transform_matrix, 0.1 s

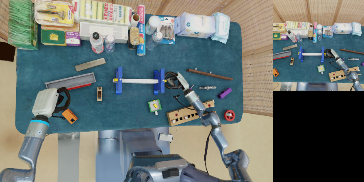R 439 -85 95, -1 100 -3, 100 1 -7, 29, tips -18 96 116, -36 120 140, -40 78 98, -55 78 85, -68 79 71. L 347 385 241, 5 -68 -73, 99 12 -4, 0, tips -9 101 104, 11 107 141, 17 79 86, 33 80 75, 51 81 70. Camera 352 246 948, 4 -20 -98, -1 -98 20
right matrix: 0.073 0.997 -0.012 0.439 0.034 0.009 0.999 -0.085 0.997 -0.074 -0.033 0.095; gripper: 0.029; thumb: -0.018 0.096 0.116; index: -0.036 0.120 0.140; middle: -0.040 0.078 0.098; ring: -0.055 0.078 0.085; little: -0.068 0.079 0.071
left matrix: -0.118 0.992 0.052 0.347 0.720 0.121 -0.683 0.385 -0.684 -0.043 -0.729 0.241; gripper: 0.000; thumb: -0.009 0.101 0.104; index: 0.011 0.107 0.141; middle: 0.017 0.079 0.086; ring: 0.033 0.080 0.075; little: 0.051 0.081 0.070

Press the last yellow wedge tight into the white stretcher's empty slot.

right matrix: 0.072 0.997 -0.010 0.440 0.027 0.008 1.000 -0.085 0.997 -0.073 -0.026 0.098; gripper: 0.036; thumb: -0.017 0.097 0.115
left index: 0.011 0.106 0.141
